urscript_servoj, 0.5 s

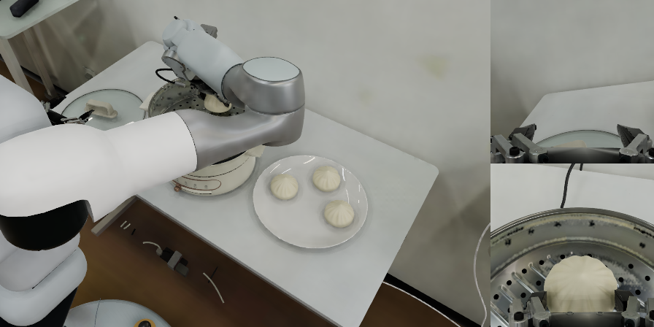R joints 23 69 -70 85 139 -24 61, 589 9 180, 42 7 -91, 18 -98 0, 68. L joints 108 -75 -33 -119 -5 -3 -20, 366 347 160, 94 27 -22, 22 -95 -23, 90. Camera -96 -581 966, 53 38 -76, 58 -81 0
servoj([0.3962, 1.1993, -1.2198, 1.4780, 2.4292, -0.4230, 1.0606]) # right
rq_move(63) # right
servoj([1.8811, -1.3054, -0.5833, -2.0801, -0.0886, -0.0494, -0.3557]) # left
rq_move(0) # left

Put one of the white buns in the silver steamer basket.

servoj([0.3759, 1.2041, -1.2318, 1.4684, 2.4027, -0.4122, 1.0423]) # right
rq_move(1) # right
